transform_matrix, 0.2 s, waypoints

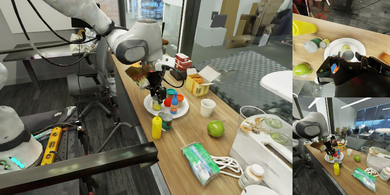R 591 25 60, 14 2 -99, -19 98 0, 60. Camera 361 -532 505, 25 77 -59, 95 -31 0
matrix: -0.972 -0.190 0.137 0.591 -0.189 0.982 0.022 0.025 -0.139 -0.005 -0.990 0.060; gripper: 0.060

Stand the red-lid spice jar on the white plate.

matrix: -0.979 -0.168 0.115 0.592 -0.167 0.986 0.019 0.039 -0.117 0.000 -0.993 0.099
